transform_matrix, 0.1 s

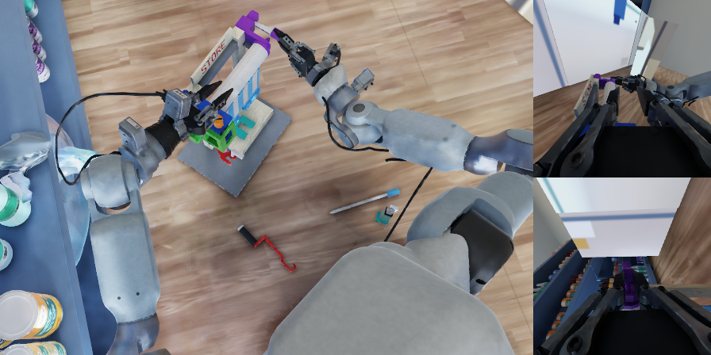R 553 -447 360, 100 -8 2, 2 -3 -100, 14. L 499 -228 475, 3 -97 -22, -98 -8 21, 30. Camera 116 44 1433, 19 -20 -96, -72 -69 0
right matrix: -0.084 0.017 0.996 0.553 -0.996 -0.029 -0.084 -0.447 0.027 -0.999 0.019 0.360; gripper: 0.014
left matrix: 0.219 -0.975 0.033 0.499 -0.210 -0.080 -0.974 -0.228 0.953 0.206 -0.223 0.475; gripper: 0.030

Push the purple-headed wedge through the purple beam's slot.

right matrix: -0.083 0.016 0.996 0.567 -0.996 -0.021 -0.083 -0.442 0.019 -1.000 0.018 0.360; gripper: 0.000
left matrix: 0.219 -0.975 0.034 0.499 -0.211 -0.082 -0.974 -0.228 0.953 0.206 -0.223 0.475
